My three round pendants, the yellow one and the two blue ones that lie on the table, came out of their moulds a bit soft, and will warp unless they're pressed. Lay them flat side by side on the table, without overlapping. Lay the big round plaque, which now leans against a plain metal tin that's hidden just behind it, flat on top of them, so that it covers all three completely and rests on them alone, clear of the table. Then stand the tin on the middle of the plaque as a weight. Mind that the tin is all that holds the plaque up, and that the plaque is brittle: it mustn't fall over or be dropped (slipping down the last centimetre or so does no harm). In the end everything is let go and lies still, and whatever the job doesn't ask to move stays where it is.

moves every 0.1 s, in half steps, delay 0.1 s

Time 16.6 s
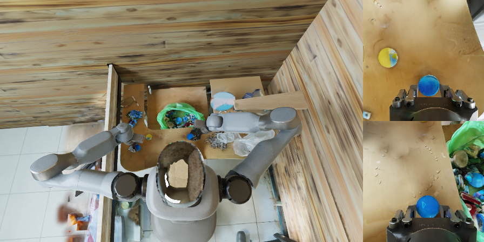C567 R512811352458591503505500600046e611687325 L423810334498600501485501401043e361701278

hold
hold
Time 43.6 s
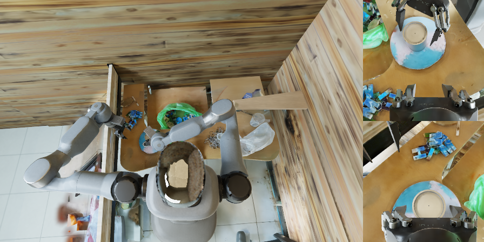C567 R445801348465587535571500571086e553709349 L414788349519598495469501405054e360698274

hold
R509482493
R516464486
R530434478
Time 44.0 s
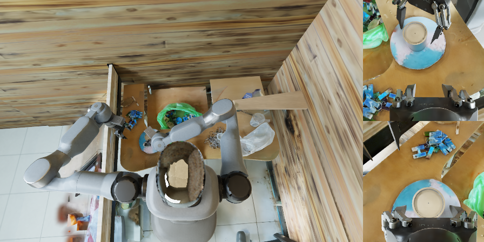C567 R446798347466587534571500571086e555707349 L414788349519598495469501405054e360698274

R543416473
R571422484
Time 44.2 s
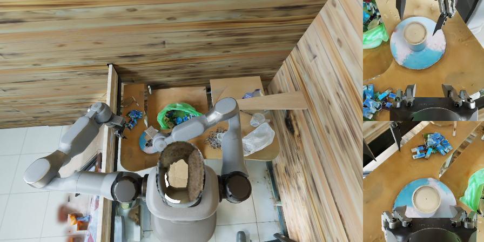C567 R451791344466588534571500570086e559703349 L414788349519598495469501405054e360698274

R596440497
R595458503
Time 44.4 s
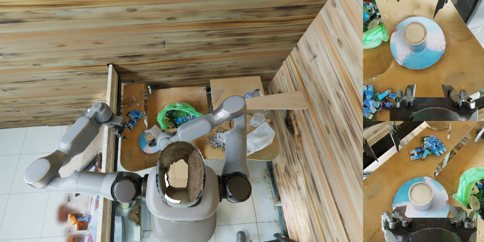C567 R461785344466587535571500570086e569699348 L414788349519598495469501405054e360698274

R576464499
R548476498
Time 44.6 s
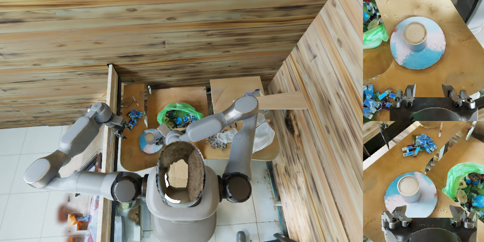C567 R469781345466587535571500570086e578696346 L414788349519598495469501405054e360698274

R530484499
R512492499
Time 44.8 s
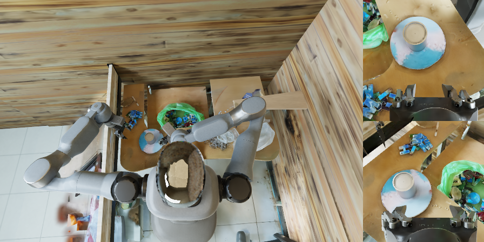C567 R472780344466587535571500571086e582695344 L414788349519598495469501405054e360698274

R502494500
hold
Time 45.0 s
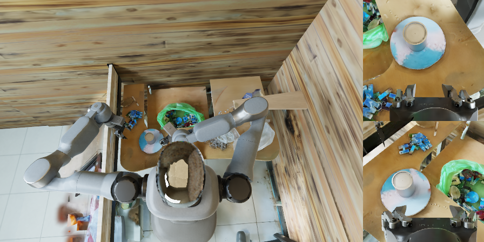C567 R473780344466587535571500571086e583694344 L414788349519598495469501405054e360698274

hold
hold
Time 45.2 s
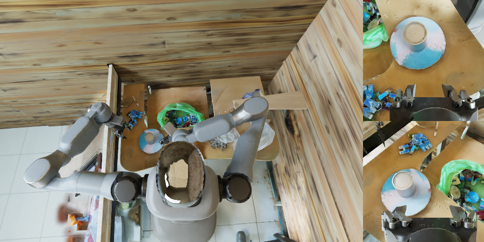C567 R473779344466587535571500571086e583694344 L414788349519598495469501405054e360698274

hold
hold
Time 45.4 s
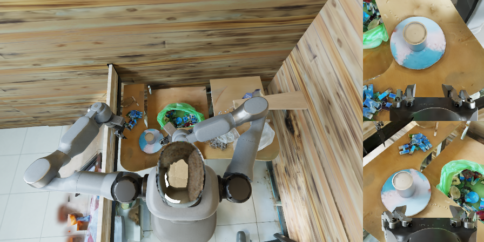C567 R473779345465587535571500571086e583694344 L414788349519598495469501405054e360698274

hold
hold
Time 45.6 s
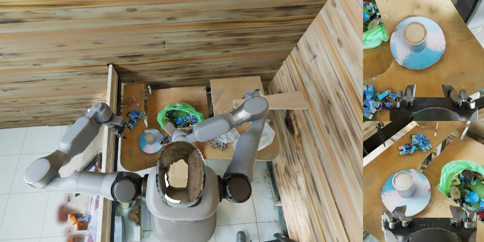C567 R473779344465587535571500571086e583694344 L414788349519598495469501405054e360698274

hold
hold
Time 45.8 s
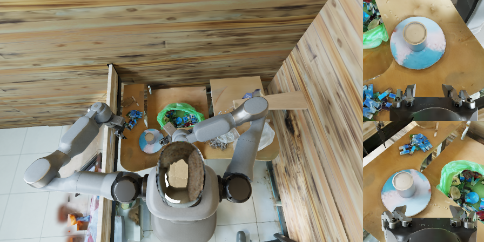C567 R473779344465587535571500571086e583694344 L414788349519598495469501405054e360698274

hold
hold
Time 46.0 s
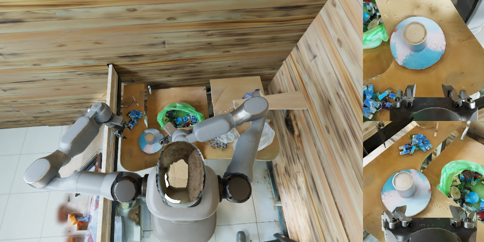C567 R473779344465587535571500571086e583694344 L414788349519598495469501405054e360698274

hold
hold
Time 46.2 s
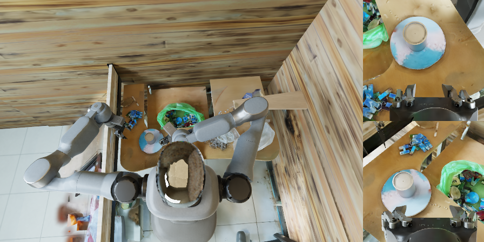C567 R473779344465587535571500571086e583694344 L414788349519598495469501405054e360698274

done
